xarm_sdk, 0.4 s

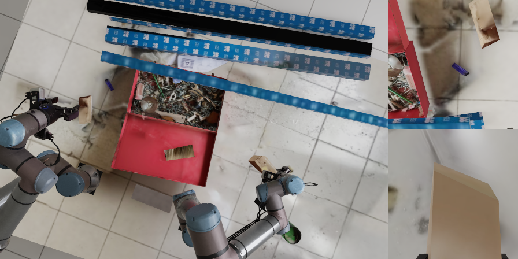R 401 -613 68, 0 0 -100, -91 42 0, 68. L 366 381 420, 48 -1 -88, -1 100 -2, 88. Camera 414 -140 1511, 4 1 -100, 37 -93 1
right.set_servo_cartesian([400.7, -612.6, 68.1, -179.8, 0.2, -114.7])
right.set_gripper_position(662)
left.set_servo_cartesian([366.1, 381.2, 420.2, -178.7, 28.8, -178.5])
left.set_gripper_position(850)

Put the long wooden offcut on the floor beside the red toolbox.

right.set_servo_cartesian([487.5, -585.5, 89.7, -179.7, 0.2, -79.4])
right.set_gripper_position(271)
